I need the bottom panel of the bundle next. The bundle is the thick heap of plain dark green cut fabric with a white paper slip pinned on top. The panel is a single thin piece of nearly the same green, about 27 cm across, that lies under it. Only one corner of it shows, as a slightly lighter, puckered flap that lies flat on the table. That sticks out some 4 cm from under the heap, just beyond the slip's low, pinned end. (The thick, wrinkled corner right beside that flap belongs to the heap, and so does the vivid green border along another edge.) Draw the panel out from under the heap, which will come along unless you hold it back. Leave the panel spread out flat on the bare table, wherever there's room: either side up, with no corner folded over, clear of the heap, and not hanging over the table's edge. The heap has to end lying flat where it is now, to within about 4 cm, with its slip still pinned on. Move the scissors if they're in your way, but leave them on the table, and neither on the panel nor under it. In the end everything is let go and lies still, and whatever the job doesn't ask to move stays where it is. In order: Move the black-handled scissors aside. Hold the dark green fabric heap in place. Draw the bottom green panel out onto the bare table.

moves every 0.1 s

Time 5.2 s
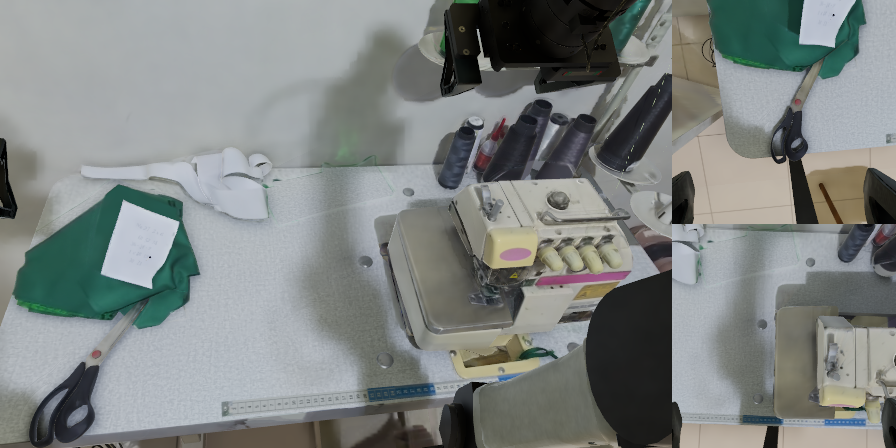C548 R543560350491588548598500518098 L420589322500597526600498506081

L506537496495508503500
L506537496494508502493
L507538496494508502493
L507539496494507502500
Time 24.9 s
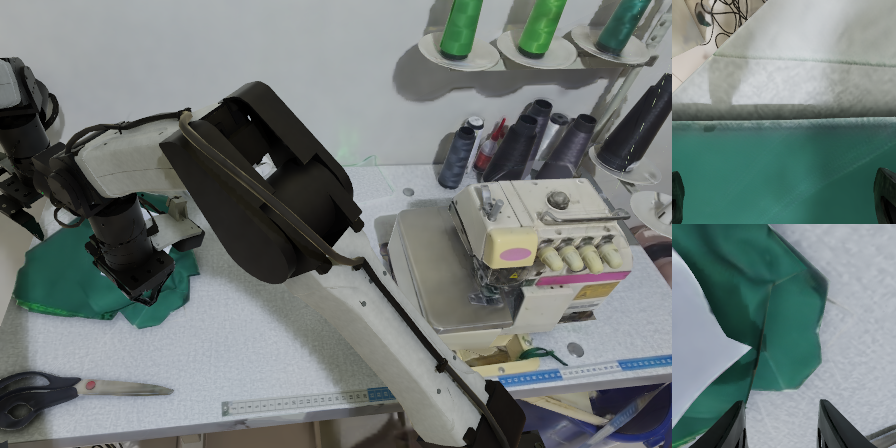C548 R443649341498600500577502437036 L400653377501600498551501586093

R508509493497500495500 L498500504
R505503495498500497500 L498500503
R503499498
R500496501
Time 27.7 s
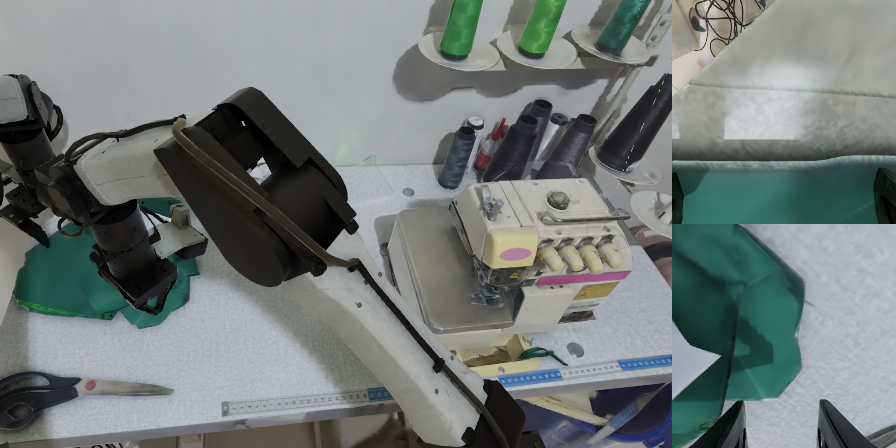C548 R445651339502600498578497437036 L399660379501600500550500587093

L501515495
L501516494
L501517494
L501518493
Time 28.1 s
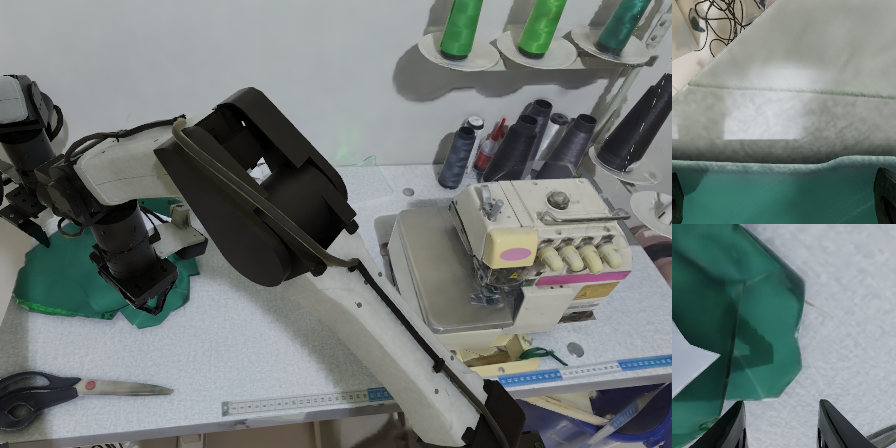C548 R445651339502600498578497437036 L399660379501600500550500587093

L501518493
L501519493
L501520493
L501520493
L501521493
L501522493
R499502500 L501522493
R499505500 L501523493
R499506500 L501523493
R499509500 L501523493
R499512499 L501524493
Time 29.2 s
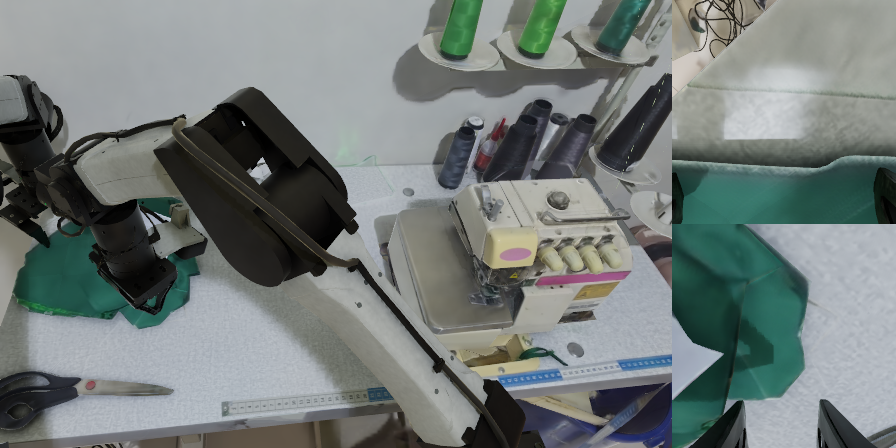C548 R445651339501600499577498437036 L399660379501600500550500587093

R500514499 L501524493
R501516498 L501524493
R502519497 L501525493
R503521496 L501525493
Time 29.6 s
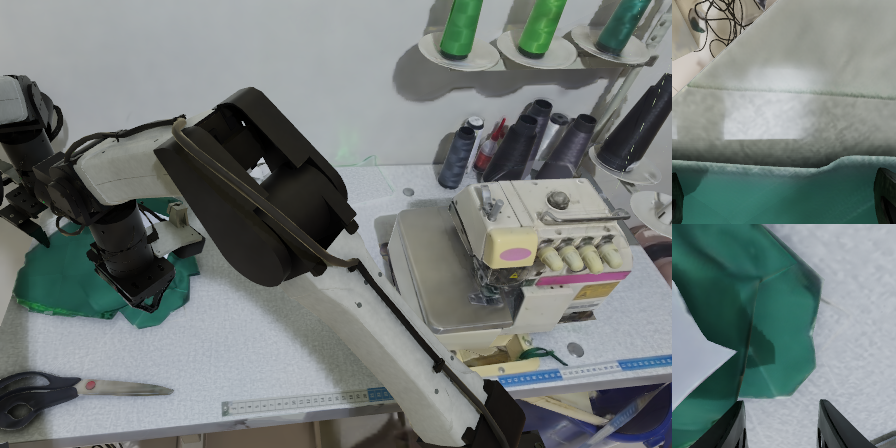C548 R443651340499600500577501437036 L399660379501600500550500587093

R504523495 L501525493
R505526494499500497500 L501525493
R507527494498500496500 L501526493
R508530493498500496500 L501526493
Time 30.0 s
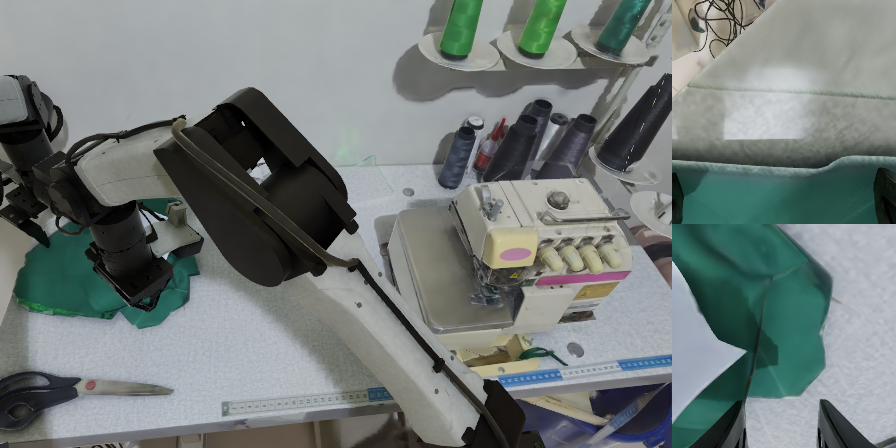C548 R442652340497600501577503436036 L399660379501600500550500587093

R508532492498499495500 L501526493
R509533492497499495500 L501526493
R510534492497499495500 L501526493
R510535492497499495500 L501526493
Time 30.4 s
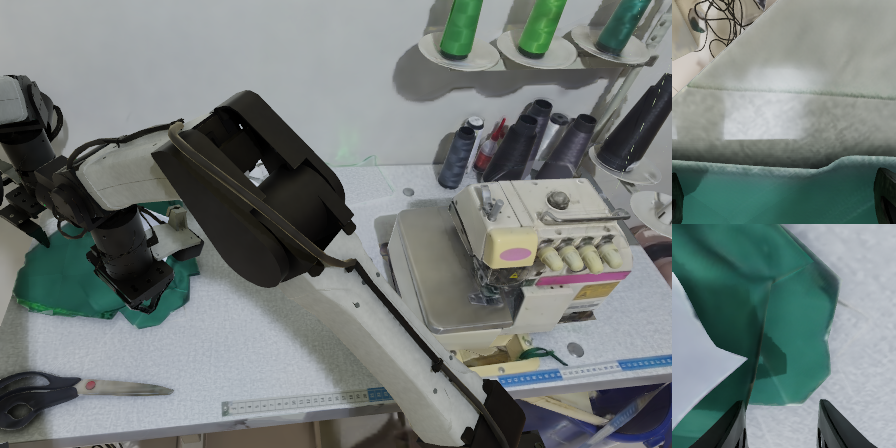C548 R442654341497600501577503436036 L399660379501600500550499587093

R510533492497499495500 L501526493
R510534492497499495500 L502527493
R510534491497499495500 L502527493
R511533491497499495500 L501527493
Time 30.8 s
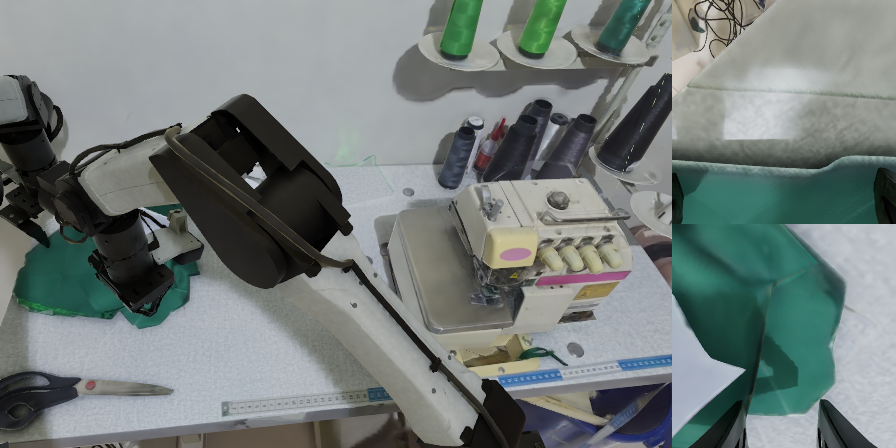C548 R442656341496600501577503436036 L399660379501600500550499587093

R511530491497499495465 L501527493
R511528491497499495465 L501527493
R510526491497499495486 L501527493
R511526491497499494500 L501527493
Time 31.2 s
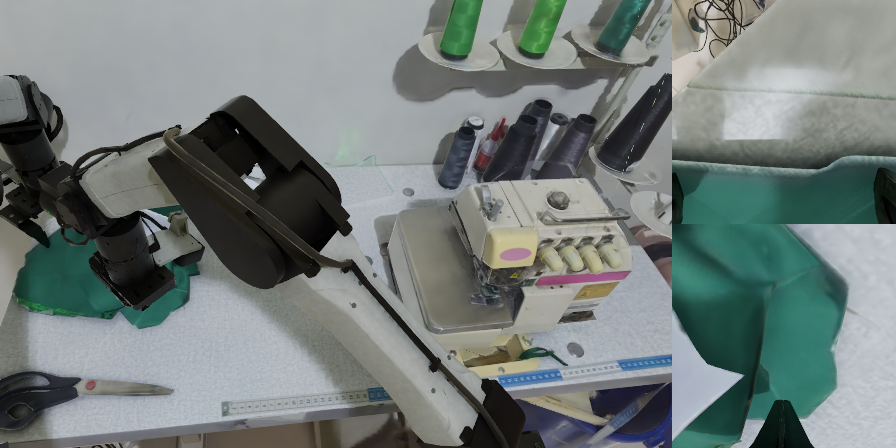C548 R442657341496600501577503436000 L399660379501600500550499587093

R511526491497499494500 L502527493
R510523492497499495500 L501527493
R500500500500500500500 L501527493
R500500500500500500500 L501527493
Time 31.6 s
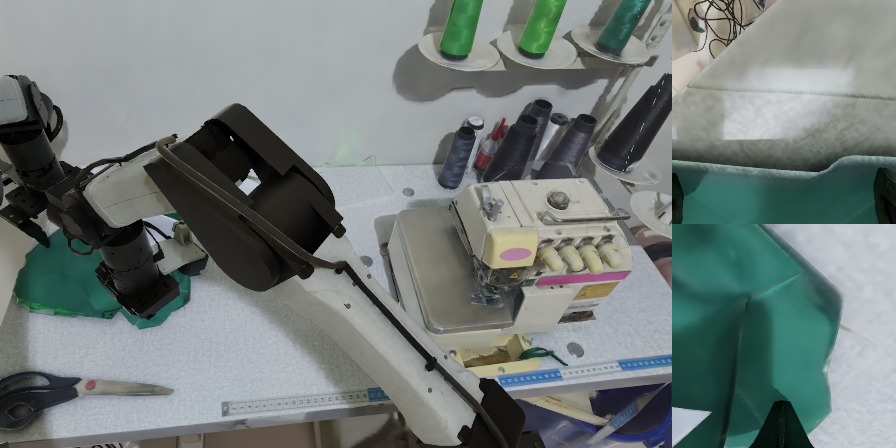C548 R443661340499600500577500436000 L399660379501600500550499587093

L501527493
L501527493
L502527493
R501498499500500499517 L502527493
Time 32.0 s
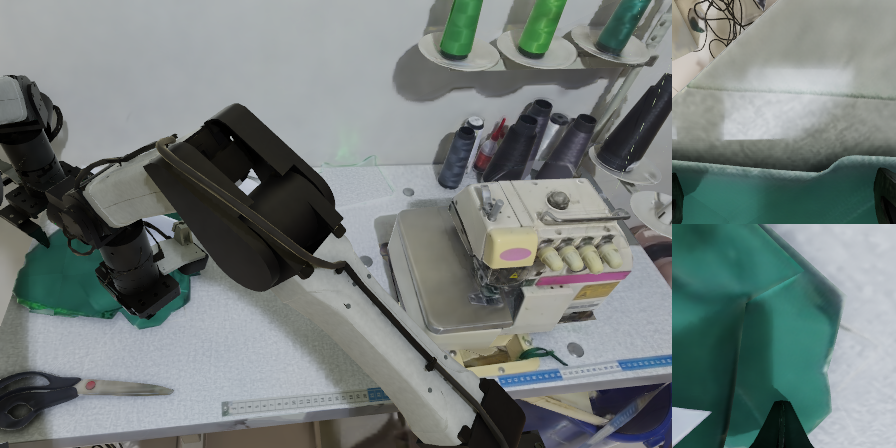C548 R443661340499600500577500436002 L399660379501600500550499587093

R503495498499500499517 L501527493
R504493496499499498531 L501527493
R507491494498499497518 L502527493
R508491494498499496510 L502527493
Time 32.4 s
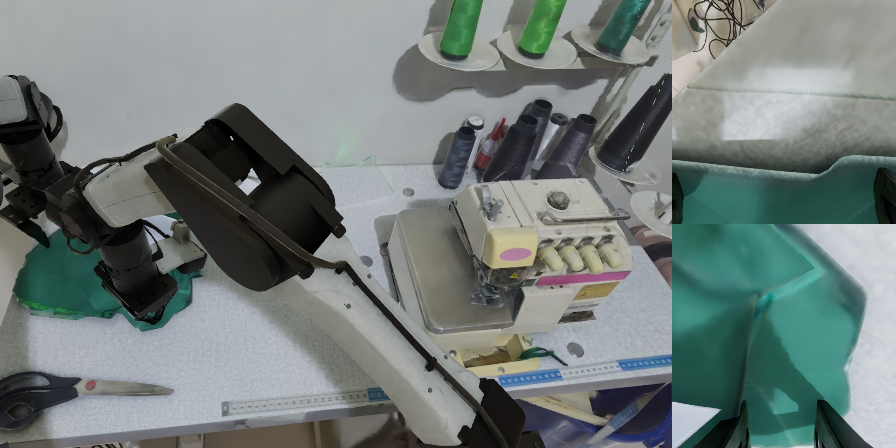C548 R443661340498600500577502436033 L399660379501600500550499586093

R508491493498499496500 L502527493
R508492494498499496500 L502527493
R507491494498499497500 L502526493
R505491495 L502526493
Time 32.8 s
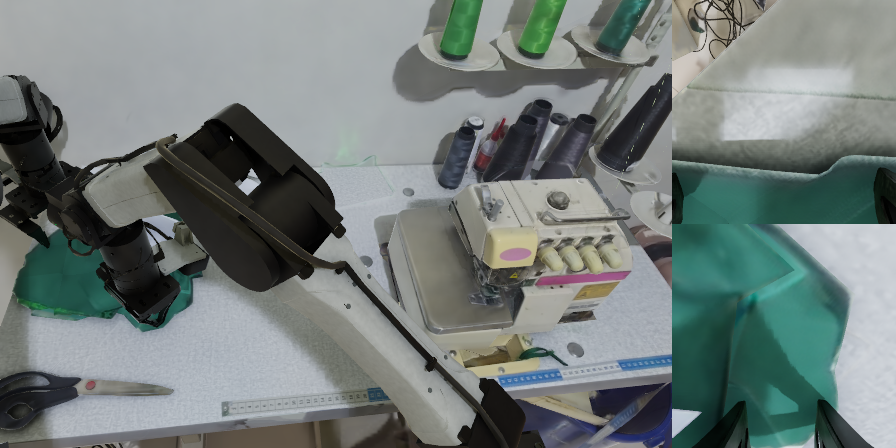C548 R444661339500600499577499436034 L399660379501600500550499586093

R503491497 L502526493
R502491498 L502526493
R502491498 L502526493
R500492499 L502526493
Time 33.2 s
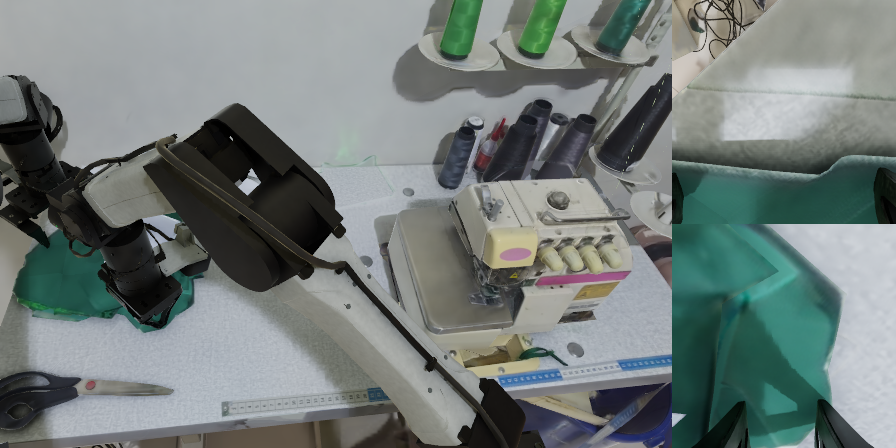C548 R445661338502600498577497436034 L399660379501600500550499586093

R499492500 L502526493
R497492501 L502526493
R496493502 L502525493
R496495502 L502525493
